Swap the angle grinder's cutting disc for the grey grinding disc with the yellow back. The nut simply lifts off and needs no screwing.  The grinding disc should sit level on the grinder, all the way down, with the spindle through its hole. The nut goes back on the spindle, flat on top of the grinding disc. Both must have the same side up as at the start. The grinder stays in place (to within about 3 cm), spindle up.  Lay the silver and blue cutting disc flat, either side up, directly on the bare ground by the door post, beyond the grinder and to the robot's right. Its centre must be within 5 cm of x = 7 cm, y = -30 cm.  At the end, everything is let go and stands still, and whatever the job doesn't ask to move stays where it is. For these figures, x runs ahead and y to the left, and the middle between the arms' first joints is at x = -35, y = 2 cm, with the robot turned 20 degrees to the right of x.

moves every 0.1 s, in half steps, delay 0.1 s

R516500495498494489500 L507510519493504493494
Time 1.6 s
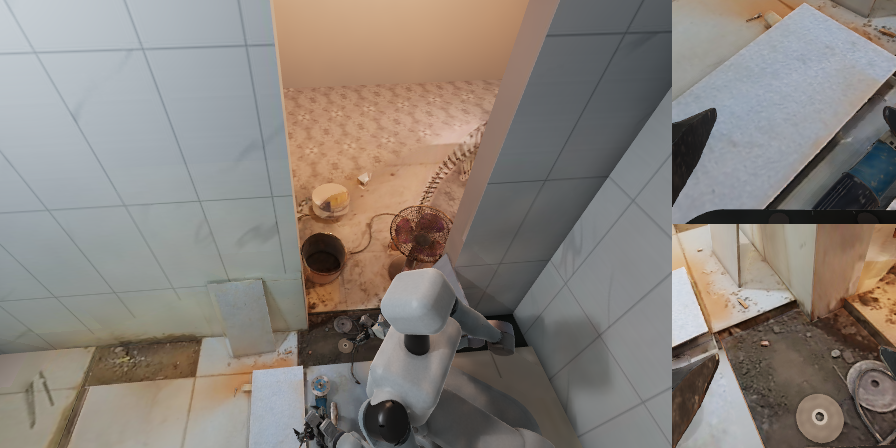C546 R517884444421554529536501593101e656809398 L466885353437561548562503578102e578811264

R530500488495486477500 L516520540486510485494
R534494490497484473500 L517516560484514482488
R531490489498484475500 L518518565483514480491e427558512
R516492492499490487500e510486546 L508504545491508489494e441536500
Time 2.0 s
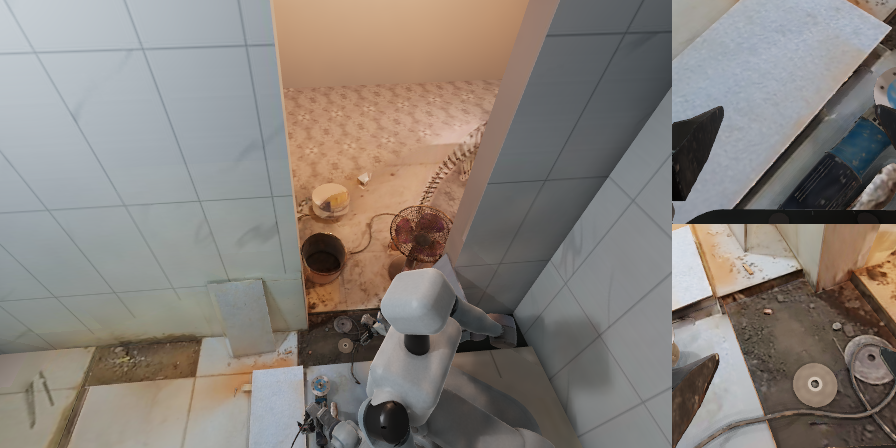C546 R524885442429568521528499596101e658806404 L470890361448573544568503574092e571817266

R516492495499490487500e508486550 L510508546489508490490
R527500487496486479500 L523524554484510482491
R517494494497490485500 L515514552488512489494
R518492495497490485500 L519522545481516486491e259494488
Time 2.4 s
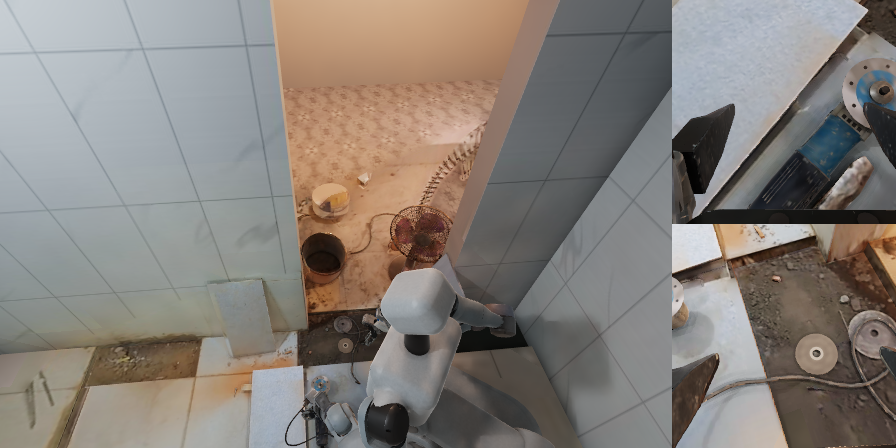C546 R529884440438577513519498598101e659801421 L473893371460583539572502570080e539823262

R530496491497484476500e489426712 L525528558478518481492
R531496489498482475500e463406738 L515522564485514491482
R530498488499480477500 L516522566494508499486e440530565
R520498487499486484500 L526524548498504497491
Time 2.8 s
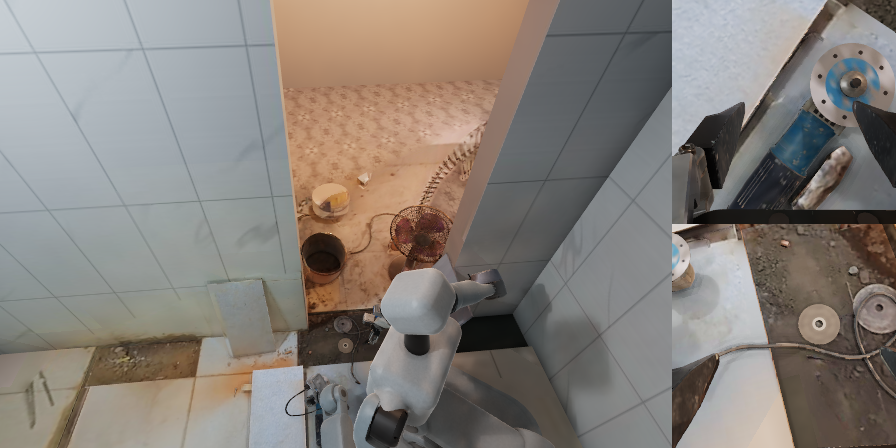C546 R536884438450586506511500599101e656791448 L477898382470589534577502564066e509824266

R516496492499490487500e454454587 L518526539499502498487
R518498491499490487500e454454580 L514528534500500500489e475514535
R512498497501490490500 L517526530498500501493e466506532
R510498494499494491500 L510520522
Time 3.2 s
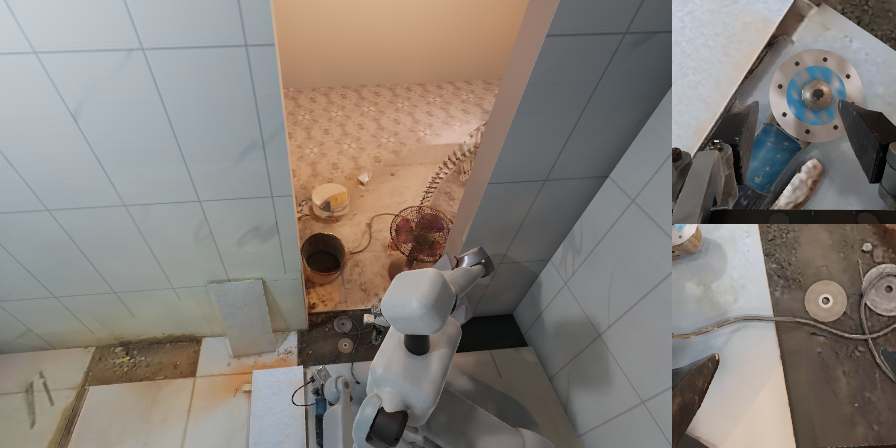C546 R540883437458591501503500600101e647781466 L482903390471590534577501563052e505829275

R509500496497496492500e468474539 L509516521
R503498498e472474534 L505516511e471494514
L500516504e459486510
L497516502
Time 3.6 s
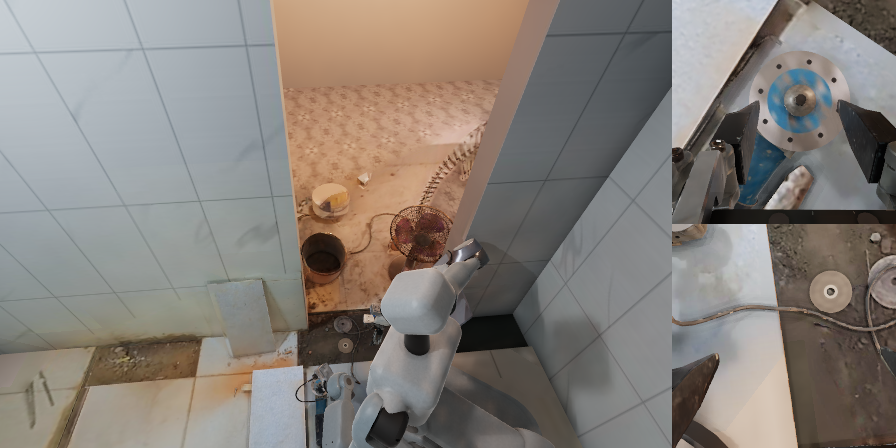C546 R541883436462593499501501600101e642777473 L484906394471590533577501563051e501829279

Re481482522 L498516501
Re475476528 L502516503e472490508
L500514504e464486511
L496510500
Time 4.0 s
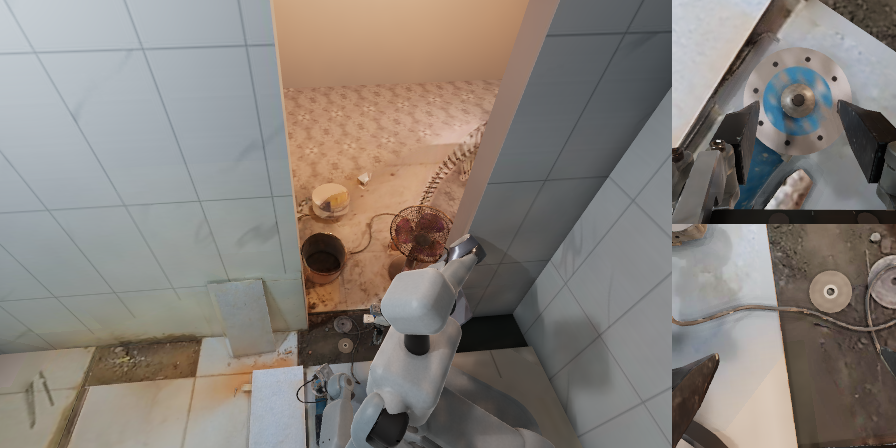C546 R541883436462593499501501600101e639774476 L484909394472590533577501563051e496828280

L496504498
Re489492509 L499502498
Re489492509
hold
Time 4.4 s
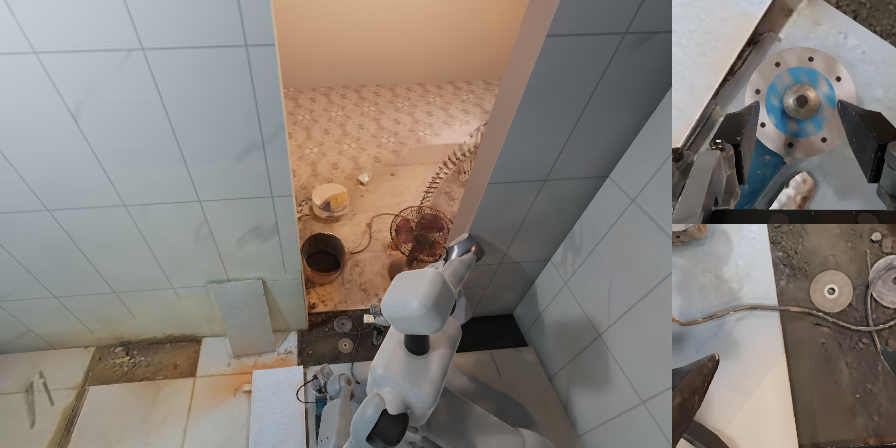C546 R541883436462593499501501600101e638773477 L483910394471590533578502563051e494827281

hold
hold
L500512504
L501520509
L499520510
